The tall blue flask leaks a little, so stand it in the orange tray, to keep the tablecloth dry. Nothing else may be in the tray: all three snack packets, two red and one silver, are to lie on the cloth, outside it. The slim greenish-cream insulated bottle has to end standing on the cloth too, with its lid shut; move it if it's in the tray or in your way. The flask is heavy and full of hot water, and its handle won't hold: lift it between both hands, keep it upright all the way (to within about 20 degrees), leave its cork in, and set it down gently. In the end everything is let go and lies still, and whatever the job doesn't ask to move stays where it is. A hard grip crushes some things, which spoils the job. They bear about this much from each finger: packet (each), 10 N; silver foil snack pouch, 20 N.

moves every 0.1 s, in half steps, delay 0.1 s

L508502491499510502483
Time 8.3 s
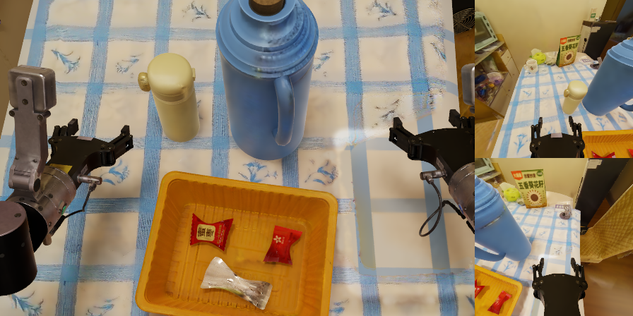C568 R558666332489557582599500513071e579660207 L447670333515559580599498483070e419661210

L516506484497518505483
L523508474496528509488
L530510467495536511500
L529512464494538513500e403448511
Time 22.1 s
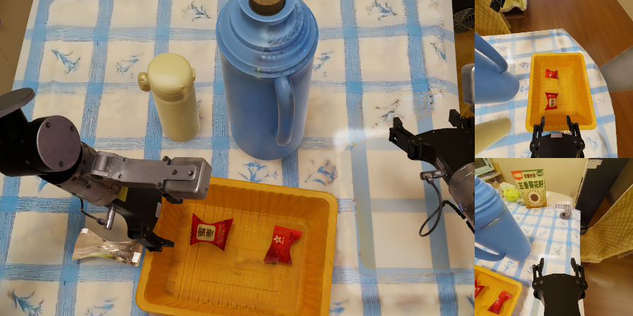C568 R558666332489557582599500513071e579660207 L472687303543590492485498401059e386609257

L519500504
L517498504
L515498503503500499500
L515498503
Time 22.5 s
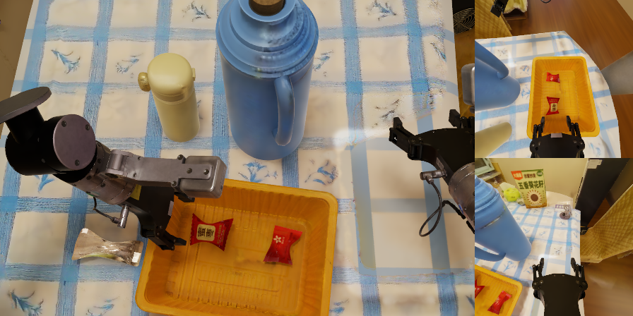C568 R558666332489557582599500513071e579660207 L475687303543590492485499401059e388610259

L516498501
L513498502
L506498502
hold
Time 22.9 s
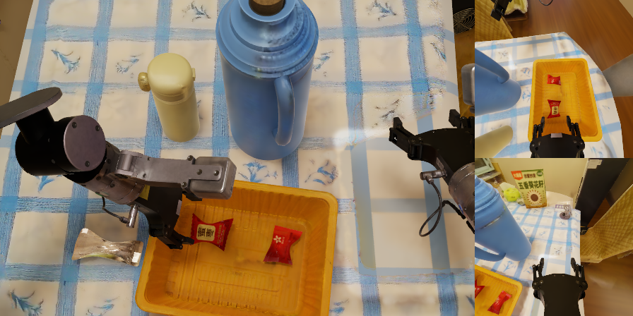C568 R558666332489557582599500513071e579660207 L478687304543590493484500401059e389610260

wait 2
L504516501
L510534500500504500500
L512554496500506500500
L514560497500506500500
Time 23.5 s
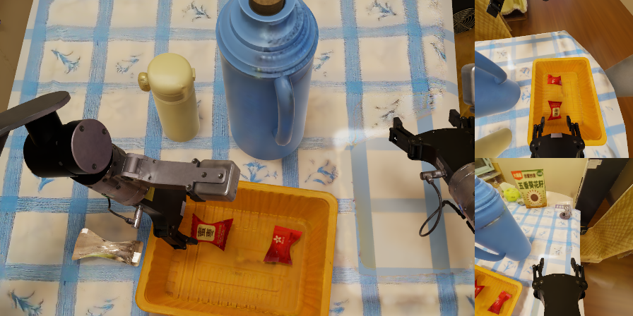C568 R558666332489557582599500513071e579660207 L479691304543590493483500401059e390612261

L509546494
L509536494
L507534497
L508534496
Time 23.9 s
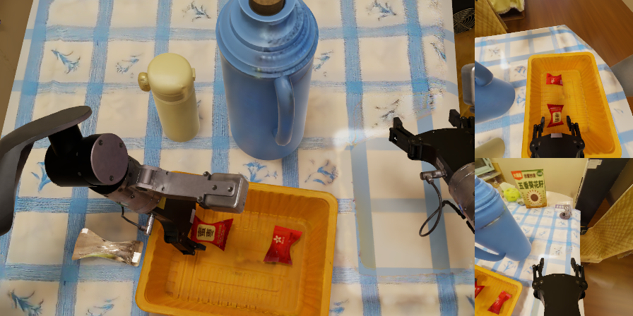C568 R558666332489557582599500513071e579660207 L481700304543590492481500402059e393616263

L505526496
L505520496
L503516499
L504514498
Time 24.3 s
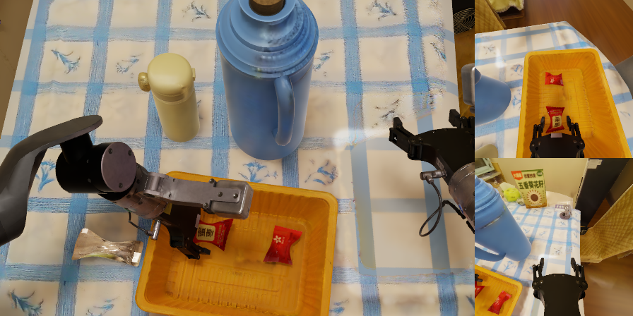C568 R558666332489557582599500513071e579660207 L483705303543590492481500402059e395618263

L502514497
L502516497
L501516498
L501510498
